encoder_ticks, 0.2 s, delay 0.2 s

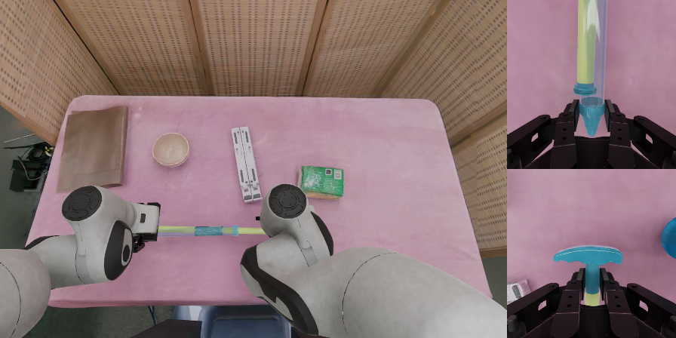R joints 18 8 8 -152 -3 160 72, 374 -60 68, 0 0 -100, -100 -4 0, 17. L joints 2 1 7 -164 -1 165 51, 350 309 65, 0 0 -100, -100 -7 0, 30. Camera 240 1 877, 37 1 -93, 6 -100 2
2251,2134,2144,314,2010,3865,2863,17,2074,2056,2132,181,2042,3922,2624,30

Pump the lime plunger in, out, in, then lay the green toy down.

2263,2142,2149,323,2005,3863,2886,0,2074,2056,2132,181,2042,3922,2624,0
